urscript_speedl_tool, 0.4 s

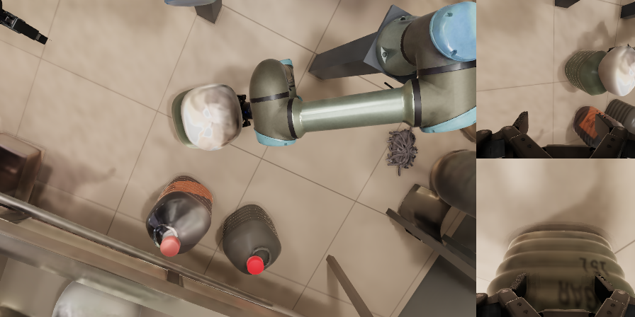R 37 1391 -92, -56 83 -7, 17 3 -98, 87. L -523 894 150, 29 89 -34, 83 -42 -38, 87. Camera 1531, 4 97 -22, 100 -5 0

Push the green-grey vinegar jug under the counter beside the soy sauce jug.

speedl(in_tool([0.048, 0.004, -0.007, 0.01, 0.05, -0.01]), a=5) # right
rq_move(0) # right
speedl(in_tool([0.000, 0.000, 0.000, 0.00, 0.00, 0.00]), a=5) # left
rq_move(2) # left
